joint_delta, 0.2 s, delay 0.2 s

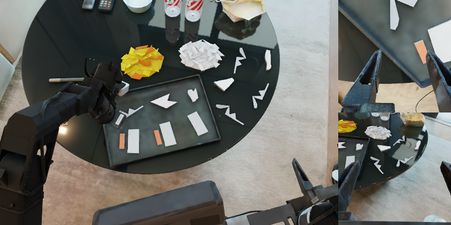R joints -2 0 0 2 1 -7, 129 -333 259, 98 2 -21, 4 -100 9, 100. L joints -30 136 -98 40 3 9, 387 110 69, 4 -4 -100, -65 -76 0, 55. Camera 103 6 819, 34 -9 -94, -25 -97 0

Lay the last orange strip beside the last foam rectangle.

L592505472528478757516
